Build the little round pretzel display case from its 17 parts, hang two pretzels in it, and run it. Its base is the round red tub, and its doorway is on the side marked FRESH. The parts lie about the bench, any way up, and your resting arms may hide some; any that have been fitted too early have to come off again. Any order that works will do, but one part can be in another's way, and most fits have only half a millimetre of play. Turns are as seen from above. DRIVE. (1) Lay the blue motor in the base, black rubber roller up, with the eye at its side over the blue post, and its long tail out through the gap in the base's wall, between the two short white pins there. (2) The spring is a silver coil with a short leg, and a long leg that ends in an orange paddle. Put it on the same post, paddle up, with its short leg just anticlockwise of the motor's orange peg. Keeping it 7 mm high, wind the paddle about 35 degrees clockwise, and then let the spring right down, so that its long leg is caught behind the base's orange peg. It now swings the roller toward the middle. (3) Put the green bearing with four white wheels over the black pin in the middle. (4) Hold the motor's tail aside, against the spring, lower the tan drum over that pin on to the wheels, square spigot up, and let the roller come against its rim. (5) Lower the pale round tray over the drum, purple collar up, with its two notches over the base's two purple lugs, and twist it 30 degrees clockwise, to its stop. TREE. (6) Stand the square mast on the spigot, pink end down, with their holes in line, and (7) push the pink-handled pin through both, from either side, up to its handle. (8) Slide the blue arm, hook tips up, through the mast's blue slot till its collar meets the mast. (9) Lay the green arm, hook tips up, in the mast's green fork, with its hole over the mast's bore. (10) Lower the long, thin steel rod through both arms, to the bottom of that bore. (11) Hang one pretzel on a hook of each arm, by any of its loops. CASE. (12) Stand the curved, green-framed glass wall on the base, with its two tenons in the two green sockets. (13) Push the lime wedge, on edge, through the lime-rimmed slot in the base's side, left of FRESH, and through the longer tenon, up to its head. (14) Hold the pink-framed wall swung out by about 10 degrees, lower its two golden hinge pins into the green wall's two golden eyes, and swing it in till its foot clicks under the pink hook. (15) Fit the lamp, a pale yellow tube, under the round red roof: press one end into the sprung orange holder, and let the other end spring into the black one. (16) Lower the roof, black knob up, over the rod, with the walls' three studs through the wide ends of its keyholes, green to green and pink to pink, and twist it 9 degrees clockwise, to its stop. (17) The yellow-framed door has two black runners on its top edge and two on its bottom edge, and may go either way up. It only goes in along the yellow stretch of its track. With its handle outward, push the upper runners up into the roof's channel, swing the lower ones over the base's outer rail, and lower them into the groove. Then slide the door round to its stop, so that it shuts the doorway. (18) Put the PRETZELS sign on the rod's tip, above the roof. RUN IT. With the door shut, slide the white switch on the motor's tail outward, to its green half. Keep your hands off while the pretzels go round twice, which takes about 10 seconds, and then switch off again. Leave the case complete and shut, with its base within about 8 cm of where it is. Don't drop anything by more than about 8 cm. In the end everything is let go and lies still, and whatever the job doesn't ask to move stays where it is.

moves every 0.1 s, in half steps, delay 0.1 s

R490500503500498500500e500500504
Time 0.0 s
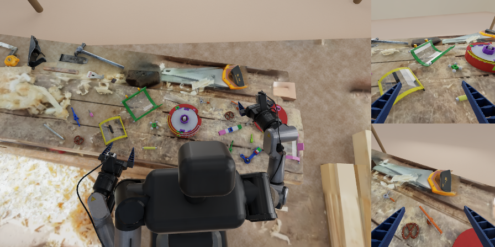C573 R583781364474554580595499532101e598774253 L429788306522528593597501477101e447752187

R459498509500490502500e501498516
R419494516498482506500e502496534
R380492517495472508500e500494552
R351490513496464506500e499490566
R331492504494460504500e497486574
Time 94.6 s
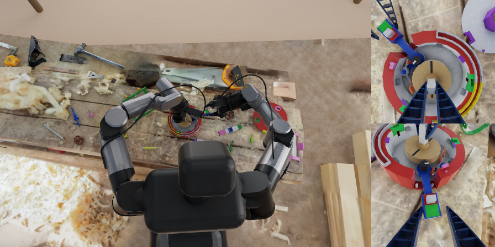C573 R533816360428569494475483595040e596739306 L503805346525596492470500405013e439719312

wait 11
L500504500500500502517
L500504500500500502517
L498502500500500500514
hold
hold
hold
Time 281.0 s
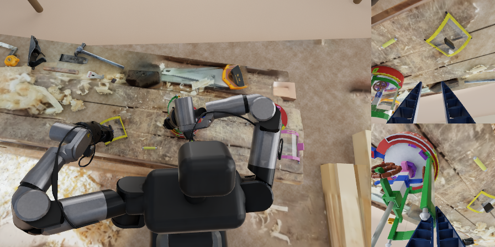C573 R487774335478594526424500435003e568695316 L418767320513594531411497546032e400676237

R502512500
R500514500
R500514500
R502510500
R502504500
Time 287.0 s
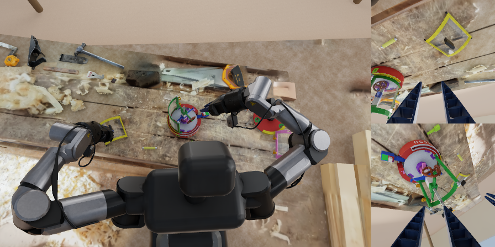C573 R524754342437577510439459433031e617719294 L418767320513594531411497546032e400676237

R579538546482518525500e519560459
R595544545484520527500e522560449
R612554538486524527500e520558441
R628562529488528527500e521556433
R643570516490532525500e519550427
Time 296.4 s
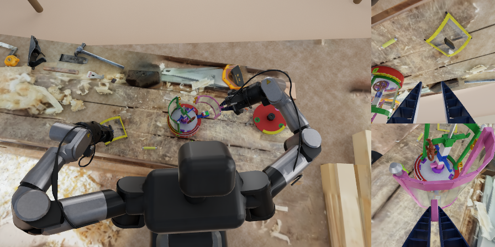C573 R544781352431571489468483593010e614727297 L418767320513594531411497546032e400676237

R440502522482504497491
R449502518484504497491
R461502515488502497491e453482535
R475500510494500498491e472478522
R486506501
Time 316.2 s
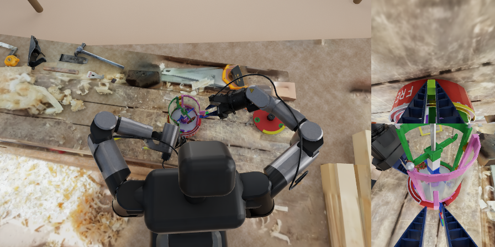C573 R531784348430571495493500600031e615718298 L493814323509597524407500537012e427719308

R500500500500500500520
hold
hold
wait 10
R520512503501500492500e500496500
R573544515506500474500e504484496
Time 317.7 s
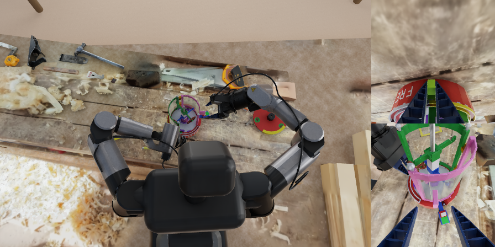C573 R532783348430572495493500600057e615716297 L493814323509597524407500537012e427719308

R650574529509500453500e509470493
R722584532509502436500e513462487
R771570528507504428500e515458481
R792544513503506426500e516458479
R779514496499506430500e514462479
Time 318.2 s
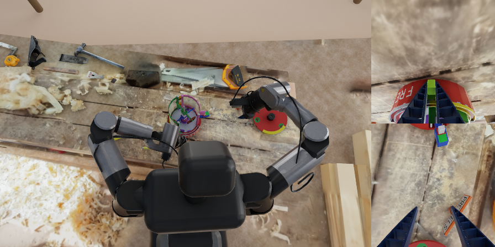C573 R581801353473596501492497600057e618710295 L493814323509597524407500537012e427719308

R726490484498506444500e511470481
R641484486498506466500e509480487
R557490494499504488500e502492494
R512496501
hold
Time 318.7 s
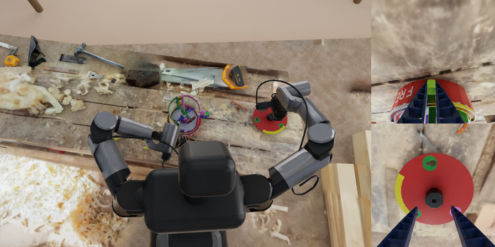C573 R620801351506600500495501600057e620704291 L493814323509597524407500537012e427719308

hold
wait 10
R500524500e498510506
R502572500502496502500e493532514
R502586494e493540516
R505552488e495526508
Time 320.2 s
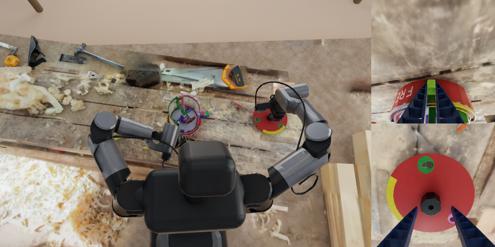C573 R620808352505600501494499600057e619707292 L493814323509597524407500537012e427719308

R500514496
hold
hold
hold
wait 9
R500500500500500500460
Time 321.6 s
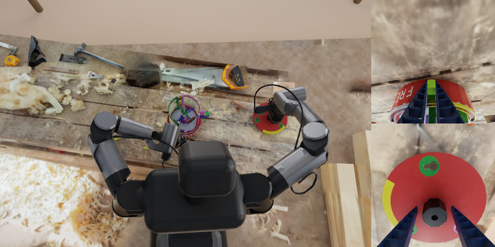C573 R620813351505600500494500600057e619710293 L493814323509597524407500537012e427719308

R500500500500500500460
R500500500500500500460
R500500500500500500465
R500500500500500500464
R500500500500500500464
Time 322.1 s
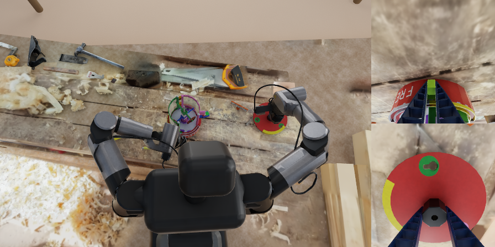C573 R620813351505600500494500600037e619709293 L493814323509597524407500537012e427719308

R500482500
R502464500
R502452504
R498452506
R498470504
R498488506
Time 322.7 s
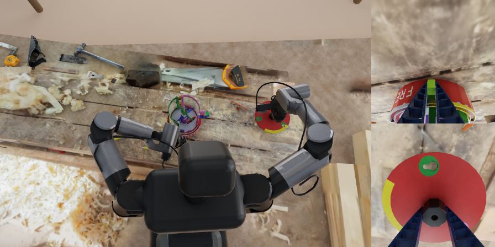C573 R620805350505600500494500600037e620706291 L493814323509597524407500537012e427719308

hold
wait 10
R475488488500508500490
R450478476500518500490
R440474474500518500490
R440478474500518500490
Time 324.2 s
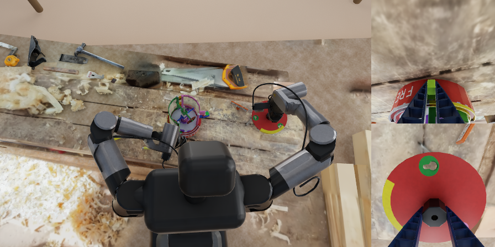C573 R614801348505600500503500600037e620703290 L493814323509597524407500537012e427719308

R436482471500518500490
R438484471500516502490
R438488471500518502490
R436492471500520500490
R436494471500518500490
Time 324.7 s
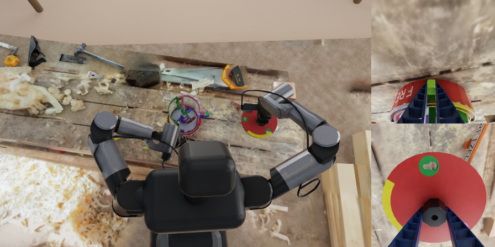C573 R598797341505600499523500597037e620700289 L493814323509597524407500537012e427719308

R434500471500518500490
R434504471500520500490
R434506471498518500490
R436512471498516500490
R434518471500518500490
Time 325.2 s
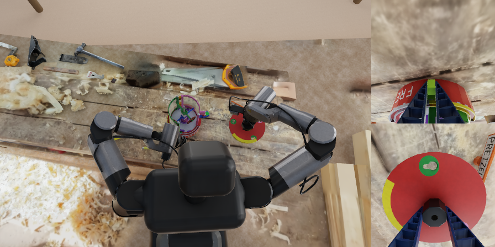C573 R582798334505600498541500591037e617699293 L493814323509597524407500537012e427719308

R436518471500518500490
R440524472498516500490
R442528472498516500490
R448528472498514500490
R469536480498508502490e489530517
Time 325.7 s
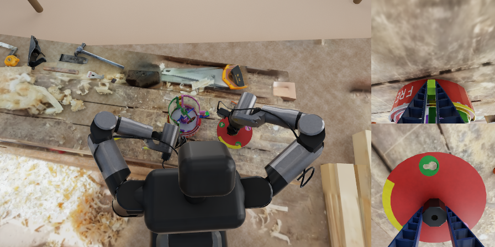C573 R567803328505600497557499582037e611702300 L493814323509597524407500537012e427719308

R487540489e495532510
R495536492
R496528494
R500524496
R502518496
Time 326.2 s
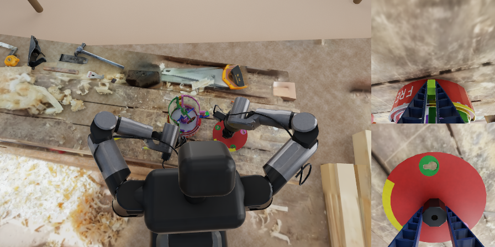C573 R563810327504600497559500581037e609707303 L493814323509597524407500537012e427719308

R502512496
R502510496
R500508496500500500522
R500506496500500500522
R500504496500500500519
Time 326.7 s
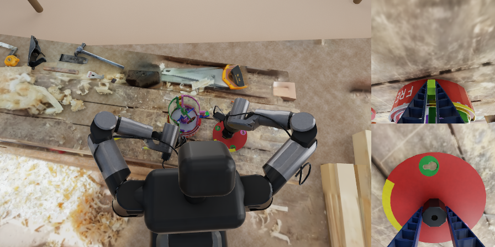C573 R564812327504600497559500581046e609708303 L493814323509597524407500537012e427719308

R500502494
R500502494
R500502496
hold
hold
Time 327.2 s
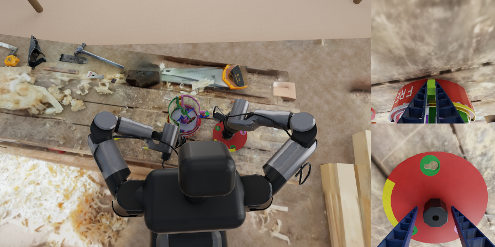C573 R564813326504600497559500581057e610708302 L493814323509597524407500537012e427719308

hold
R500496500501488508500
R500492500503476516500
R502492500503474520500
R500494500502474522500
R500496500504474522500
R500498500505474520500
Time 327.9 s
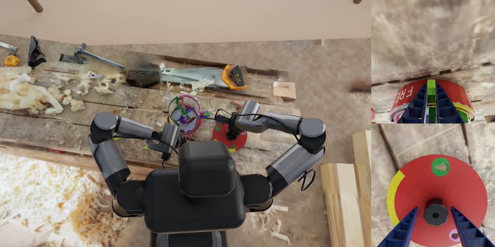C573 R563812326489599499538506592057e616707296 L493814323509597524407500537012e427719308

R500500500503472520500
R502500502503474520500
R504500502505476520500
R502500502504474522500
R502502502502474522500
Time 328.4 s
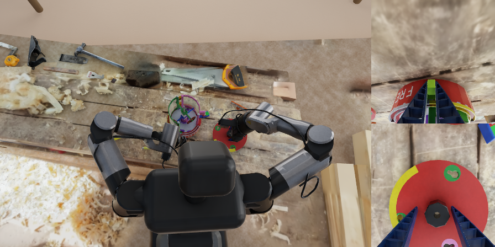C573 R563811326472596497513507599057e621707290 L493814323509597524407500537012e427719308

R504502504503476520500
R504504502503476520500
R504506502503474520500
R502506502501486510500
hold
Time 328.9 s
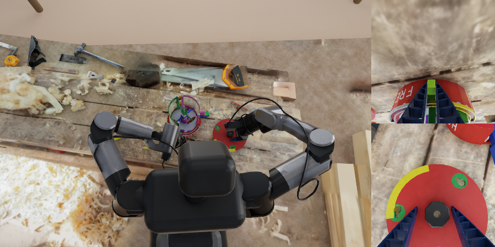C573 R563812326455589490485504599057e623711287 L493814323509597524407500537012e427719308

hold
hold
hold
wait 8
R502498502500500500489
R504498506500500500489
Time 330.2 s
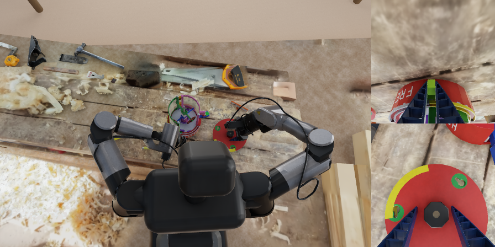C573 R563812326455589489485504599055e623712288 L493814323509597524407500537012e427719308

R502500506500500500460
R500500504500500500460
R500500500500500502465
R502500500500500500464
R502500500500502500464
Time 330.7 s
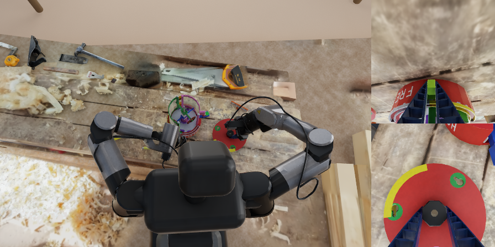C573 R563812327454588489484504599037e623712288 L493814323509597524407500537012e427719308

R502482500
R500464500
R498452502
R498450504
R500470504
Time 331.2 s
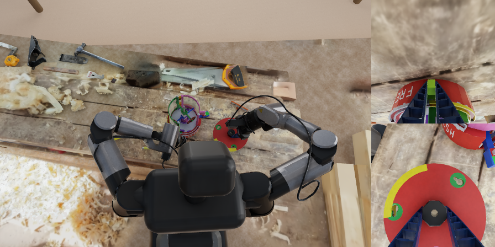C573 R563807326455588489485504599037e624709286 L493814323509597524407500537012e427719308

R500488504
hold
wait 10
L502500502502500500517
L502500502502500500517
L500500500500500500513
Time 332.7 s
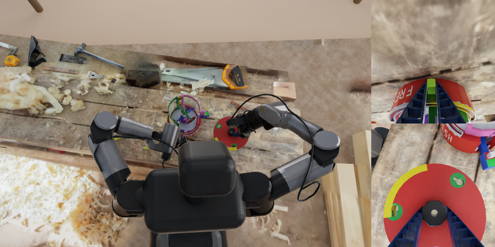C573 R563803327454588490485504599037e624707285 L493814324510596524407500537020e427719308

hold
hold
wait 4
L500488498
L498476494
L498476498
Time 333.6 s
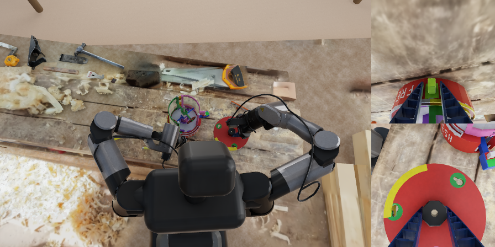C573 R563803327454588490485504599037e624707285 L493812323509597524407500537027e427718308

L498476498
L496472496
L498470494
L498470494
L498476496
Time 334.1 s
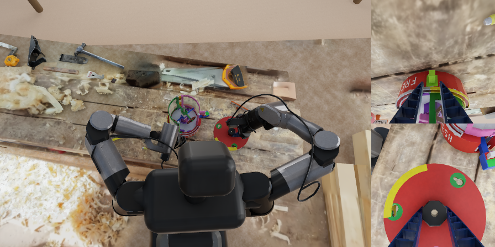C573 R563803327454588490485504599037e624707285 L493806321509597524407500537027e426714307

L498486500500500500509
L498494502500500500509e504482500
L500498502502500500505e506486502
hold
hold
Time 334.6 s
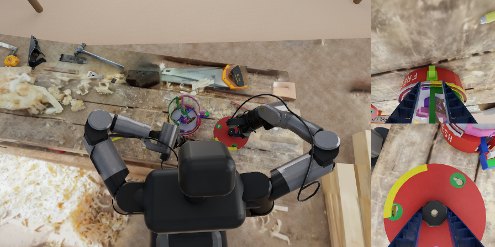C573 R563803327454588490485504599037e624707285 L493803321510596525407500537035e426710307

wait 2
L498500500e500498500
L494500500498504502500e496498498
L488502499498510504500e494496496
L482502501500512506500e490496495
L476504500497516508500e486496493
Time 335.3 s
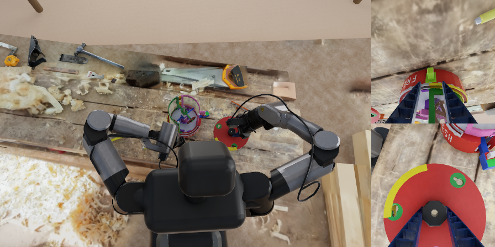C573 R563803327454588490485504599037e624707285 L492804321509597523409499541035e425710307

L472506498497520510500e483496491
L468506498497520510500e481494489
L464506493495524510500e477494486
L462506493493528510500e475492484
L460508493493528510500e473492482
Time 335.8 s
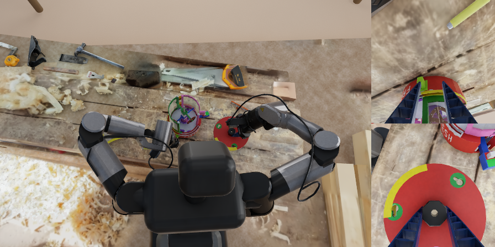C573 R563803327454588490485504599037e624707285 L484805320505598519421492561035e421708304

L458508493495530510500e473492482
L457506491493532510500e473492480
L457506487491532509500e474492478
L459506487493530508500e474492478
L459506487494532506500e474492476
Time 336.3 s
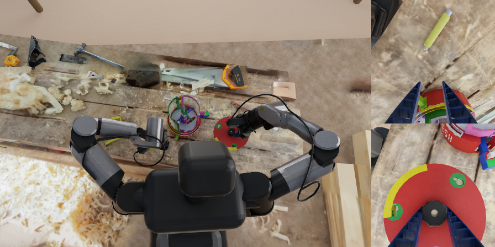C573 R563803327454588490485504599037e624707285 L474806317501599513444490583035e414706299

L459504485492532505500e474490476
L461502485492530505500e476492476
L465502485492530503500e478492476
L467504486494528502500e478492476
L469502486494526502500e479492478
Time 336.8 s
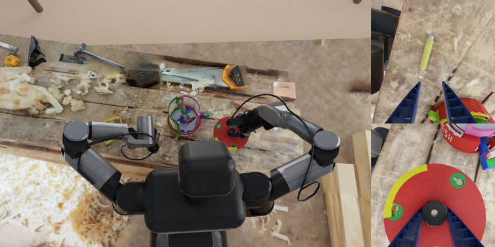C573 R563803327454588490485504599037e624707285 L464807314499600506473494596035e408704294

L473502484494526502500e481494479
L477502488494522500500e483494481
L479502488496518500500e485494481
L481500491496516500500e487494483
L485500491496514498500e489496485
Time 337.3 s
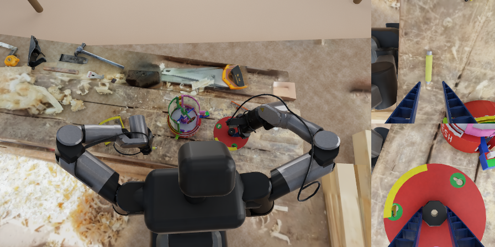C573 R563803327454588490485504599037e624707285 L458807310499600501495499600035e405703289

L488500495498508498500e491496489
L492500497e496498494
Le498500498
hold
hold
